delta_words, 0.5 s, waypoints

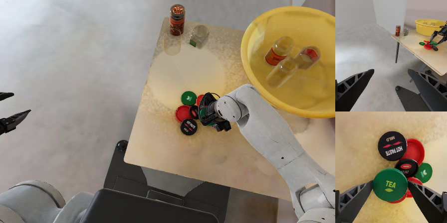R 163 827 273, -17 97 15, -52 -22 83, 76. L -470 658 255, 55 57 61, 75 0 -67, 82. Camera 860, 0 94 33, 100 0 0

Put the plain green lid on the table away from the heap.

R right 14 up 32 near 64 tipnear 5 tipright 5 close 12
